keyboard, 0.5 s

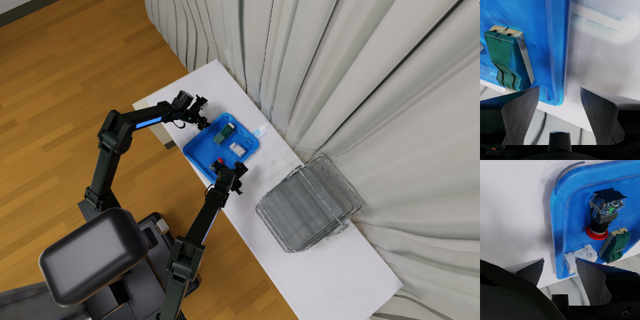R -33 1083 261, 21 76 61, -65 -36 67, 47. L -160 1085 506, 57 81 13, -66 36 66, 47. Camera 1142, 0 96 28, 100 -1 0

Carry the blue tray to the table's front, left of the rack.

R> d4 f19 w17 x1 L> d20 f20 w4 x1
